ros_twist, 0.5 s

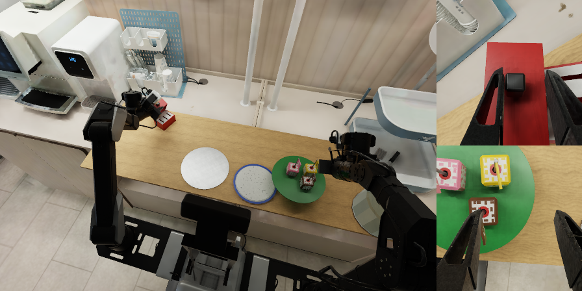R 366 -299 246, 55 2 -83, 12 -99 5, 54. L 572 422 152, 88 -10 -46, -34 -83 -45, 29. Camera -95 -41 904, 56 15 -82, 26 -97 0

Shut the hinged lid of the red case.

right_twist: {linear: {x: -0.044, y: -0.192, z: -0.037}, angular: {x: -0.05, y: -0.35, z: -0.56}}
right_gripper: {position: 0.055}
left_twist: {linear: {x: -0.027, y: -0.047, z: -0.025}, angular: {x: 0.63, y: -0.03, z: -0.33}}
left_gripper: {position: 0.030}
